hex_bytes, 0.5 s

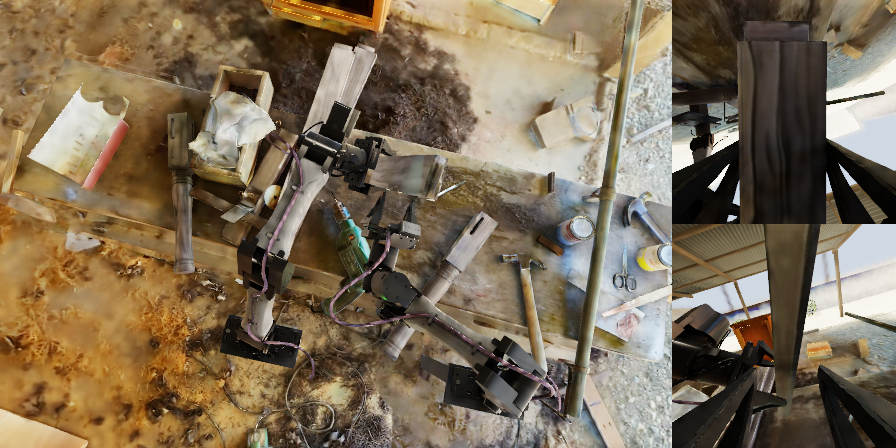R 128 794 232, 26 -14 95, 94 25 -22, 60. L 116 869 329, 78 63 -3, 29 -32 90, 76. Camera 1138, 0 97 23, 100 0 0

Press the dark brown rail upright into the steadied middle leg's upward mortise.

7F88008D180B7ED80C5468057FD7F88008008009DD
